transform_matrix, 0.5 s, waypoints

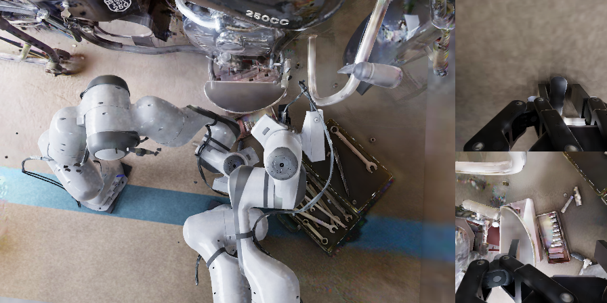R 351 -312 375, 46 0 -89, -79 -44 -41, 89. L 221 -206 -5, 11 2 -99, -12 99 1, 36. Camera 76 -234 1447, 13 5 -99, 38 -93 0
right matrix: 0.393 -0.795 0.462 0.351 -0.896 -0.444 -0.001 -0.312 0.206 -0.414 -0.887 0.375; gripper: 0.089
left matrix: -0.987 -0.121 0.106 0.221 -0.119 0.993 0.022 -0.206 -0.108 0.009 -0.994 -0.005; gripper: 0.036

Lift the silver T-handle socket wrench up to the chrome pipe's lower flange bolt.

left matrix: -0.987 -0.121 0.104 0.221 -0.119 0.993 0.024 -0.206 -0.106 0.011 -0.994 -0.005; gripper: 0.000
